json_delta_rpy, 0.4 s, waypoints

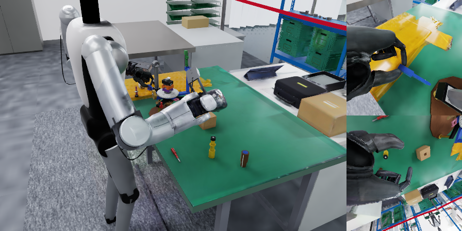R 399 -320 245, 13 71 -70, 98 -1 17, 50, tips 80 126 74, 41 142 147, 26 99 68, 2 107 72, -20 113 68. L 371 251 78, 15 -58 -80, -99 -13 -10, 11, tips 45 -127 77, 7 -122 142, -8 -97 68, -29 -99 69, -49 -97 67. Camera -161 -1176 768, 38 77 -51, 90 -44 0

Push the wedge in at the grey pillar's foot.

{"right": {"position": {"x": 0.0, "y": 0.0, "z": -0.2}, "rotation": {"roll": 0.0, "pitch": 0.0, "yaw": 0.1}, "grip": 0.51, "thumb": {"thumb_x": -0.7, "thumb_y": 0.6, "thumb_z": -0.5}, "index": {"index_x": 0.0, "index_y": -0.1, "index_z": 0.0}, "middle": {"middle_x": 0.0, "middle_y": -0.1, "middle_z": 0.2}, "ring": {"ring_x": 0.0, "ring_y": 0.1, "ring_z": -0.2}}, "left": {"position": {"x": 0.1, "y": -4.9, "z": -0.6}, "rotation": {"roll": -0.2, "pitch": -0.4, "yaw": -0.5}, "grip": 0.00, "thumb": {"thumb_x": 0.0, "thumb_y": 0.0, "thumb_z": 0.1}, "little": {"little_x": 0.0, "little_y": -0.1, "little_z": -0.1}}}
